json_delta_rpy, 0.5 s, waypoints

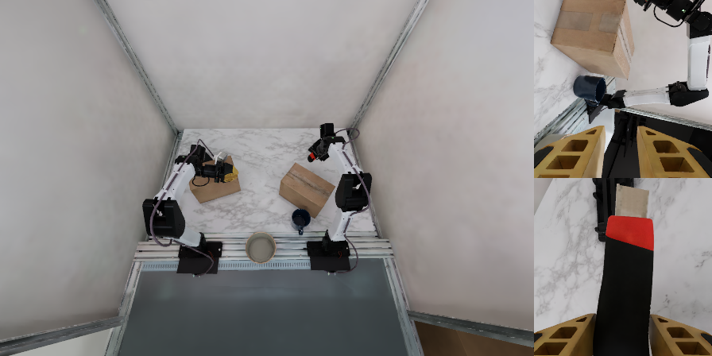R 473 -287 145, 47 -2 -88, -68 -64 -35, 37. L 278 128 246, 1 -96 -26, 6 -26 96, 22. Camera -157 1 984, 49 -1 -87, -1 -100 1

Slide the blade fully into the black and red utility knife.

{"right": {"position": {"x": -38.4, "y": -29.0, "z": -90.1}, "rotation": {"roll": -13.4, "pitch": 14.5, "yaw": -1.1}, "grip": 0.00}, "left": {"position": {"x": 0.0, "y": -0.1, "z": 0.1}, "rotation": {"roll": 0.1, "pitch": 0.0, "yaw": 0.0}}}
